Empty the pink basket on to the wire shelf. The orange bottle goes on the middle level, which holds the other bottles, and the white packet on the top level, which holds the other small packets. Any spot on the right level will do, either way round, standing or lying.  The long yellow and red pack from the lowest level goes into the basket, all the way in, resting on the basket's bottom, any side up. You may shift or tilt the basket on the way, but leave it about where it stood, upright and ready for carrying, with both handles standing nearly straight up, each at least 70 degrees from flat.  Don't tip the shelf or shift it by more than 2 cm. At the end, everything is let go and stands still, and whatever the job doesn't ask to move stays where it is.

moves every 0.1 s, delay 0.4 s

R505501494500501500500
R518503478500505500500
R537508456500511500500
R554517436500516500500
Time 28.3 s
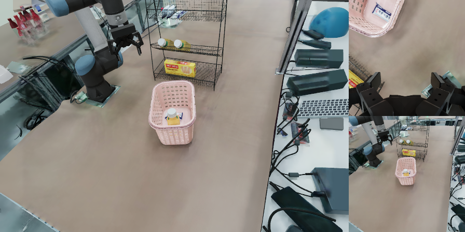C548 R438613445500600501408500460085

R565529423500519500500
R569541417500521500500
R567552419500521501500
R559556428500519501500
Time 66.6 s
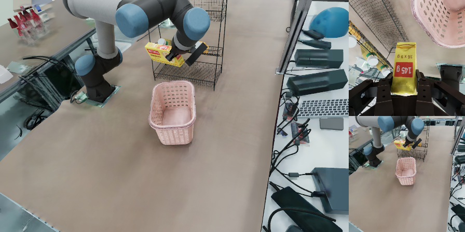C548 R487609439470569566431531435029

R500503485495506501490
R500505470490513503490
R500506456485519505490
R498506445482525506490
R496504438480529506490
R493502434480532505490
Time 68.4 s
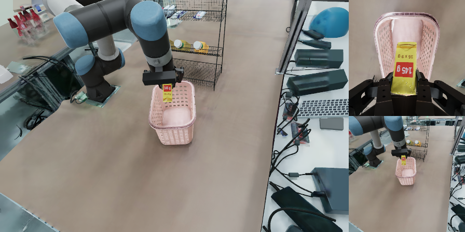C548 R482610388501594533400500503029

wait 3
R502512499
R504543498502501500490
R505581500
R502604506503500500490
R498600511503500500490
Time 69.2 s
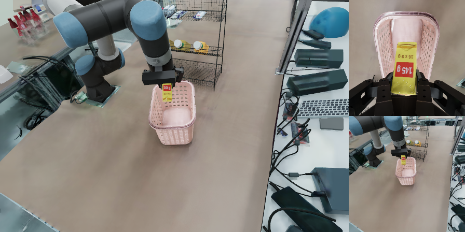C548 R481610388501594533400500503029

R496572512
R498536508
R500511503
R501502501
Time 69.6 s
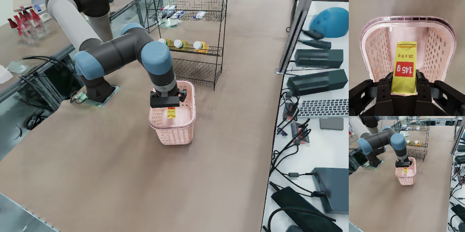C548 R482638389502594535400500504029

R501502501
R501502501
R501502501
hold
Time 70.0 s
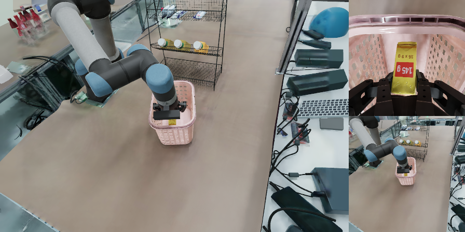C548 R481651391502593536400500504029

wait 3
R501506500
R501512499501500500490
R500516499502500500490
R500515500
R499515497498500500490
R499516495494500500490
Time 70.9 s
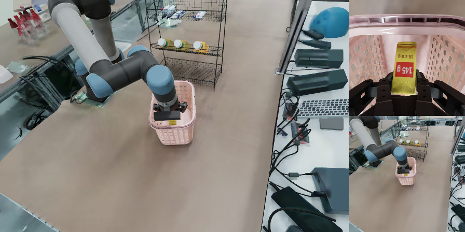C548 R481652391502593537400500504029

R498518493491500501490
R498516495491500501490
R498515495491500501490
R498515496492500501490
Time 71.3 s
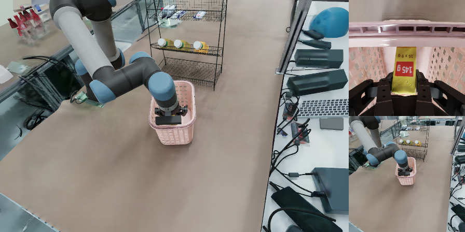C548 R482658390502593536400501504029

R498516496491500501490
R498515496492499501490
R498513497493499501490
R498510498495500501490
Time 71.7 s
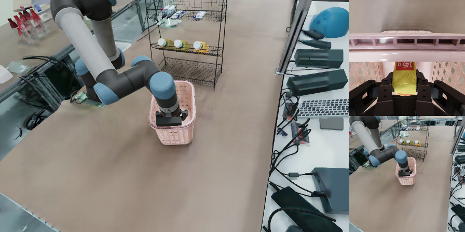C548 R482663388502596527400501504028

R498506500497500501519
R498503500499500501519
R498501500500500501519
R498501500500500501511
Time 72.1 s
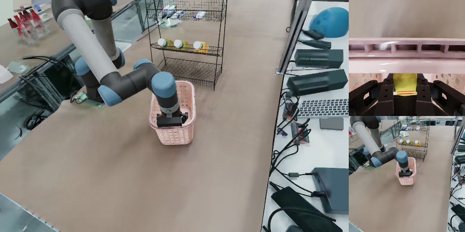C548 R482668386501598517400501504027

hold
hold
hold
hold
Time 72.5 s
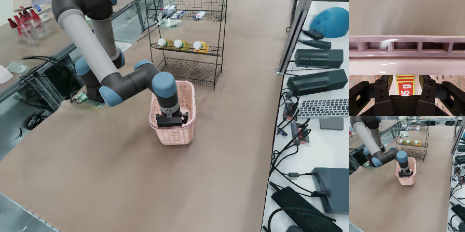C548 R482669386501599516400500504046

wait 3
R500488500
R500475500
R500457499
R501448499
R501447487502500499500
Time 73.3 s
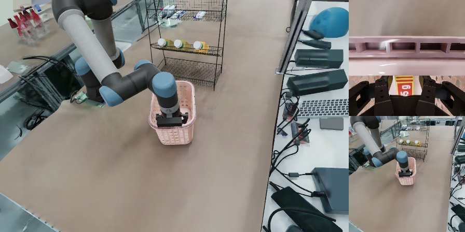C548 R481669386500599516400500504046

R500452475506500499500
R500459462510500499500
R500464457512500499500
R500468453513500499500
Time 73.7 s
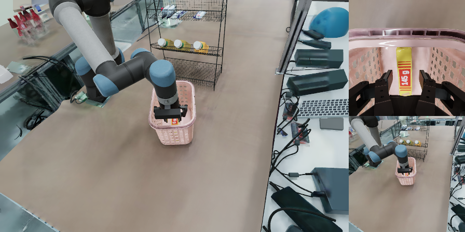C548 R481655386500599517400499504046

R499468453513501498500
R500479469508501499500
R501491486503501499500
hold
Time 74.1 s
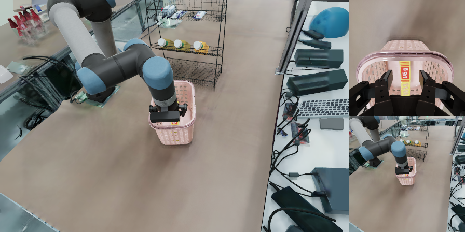C548 R481642376500596527400499503046

hold
hold
hold
R500504497501500499500
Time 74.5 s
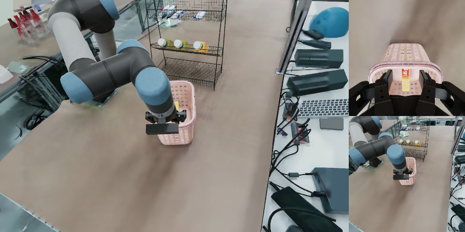C548 R480635364500593537400499504046

R500509494
R500513491502500499500
R501510493
R500510493502500500500
R500511493502500500500
R500514491503500500500
R500511493
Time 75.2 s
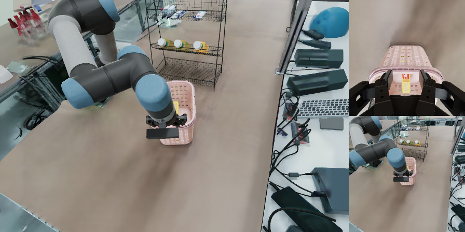C548 R480637363501592538400500503046

R500512497
R500513501
R500516504
R500511504
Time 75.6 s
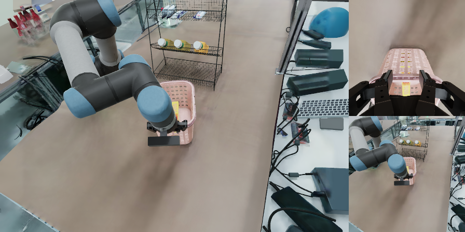C548 R481642360501591541400500503046

R500511506
R501510508
R501513511
R502508509
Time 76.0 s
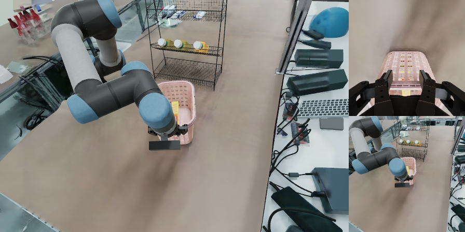C548 R480647360501591541400500503046

R501503508
R502499507
R501494506
R502490504
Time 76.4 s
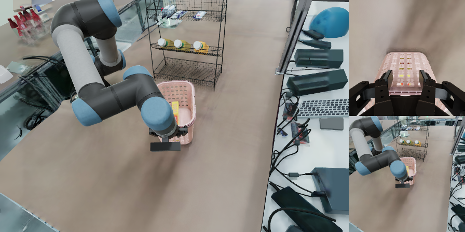C548 R480651362501591542400499503046

R501473504
R502460505
R502450510498500499500
R502451514496500499500
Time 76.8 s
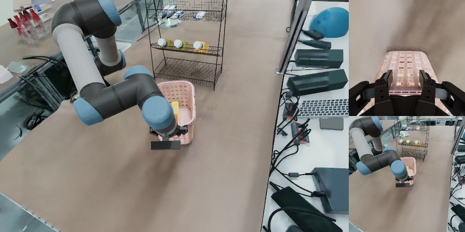C548 R480652364501591542400499503046

R502453520492500500500
R502455524488500500500
R501460530485500500500
R501463533485500500500
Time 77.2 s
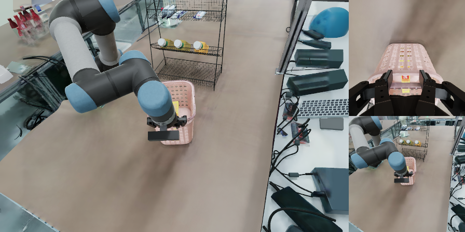C548 R480641365501591542400499503046

R500468537485500501500
R500471539485499501500
R500472540486499501500
R500470538487500501500
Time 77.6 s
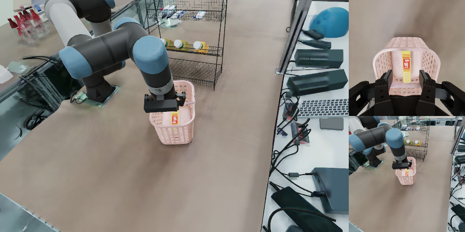C548 R481624374502596527400500504046

R500471538488500501500
R500473540489500500500
R500475542490500500500
R500474542490500500500
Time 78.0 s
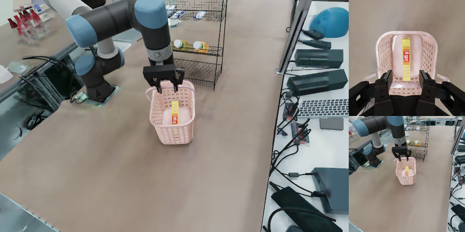C548 R482613388500600510400500503046

R499475541490500501500
R500475541490500501500
R499484526493500501500
R499493512497500500500
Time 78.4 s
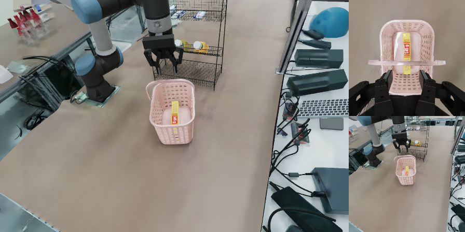C548 R482605400500600498400500504046

hold
hold
hold
hold
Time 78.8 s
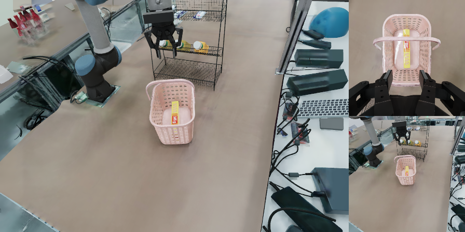C548 R483596414499599487400500504046

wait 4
R502506502499500501500
R507523510496500501500
R513547523493500502500
R515568537490500503500
R513579548488500503500
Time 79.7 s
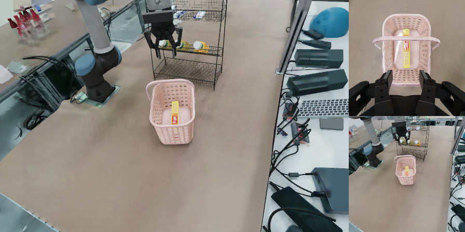C548 R483596414500599487400500504046

R506583555486500501500
R497580557486499500500
R489570554488499499500
R486554544490499499500
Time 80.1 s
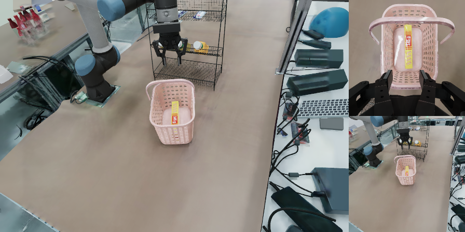C548 R487614423497597477400498504046

R489534528494500499500
R495516513
R499505503
hold
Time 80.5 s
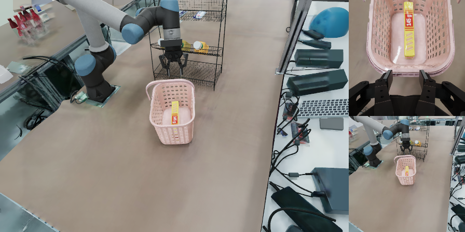C548 R486641443498592461400499504046

hold
hold
R500506497
R500510493
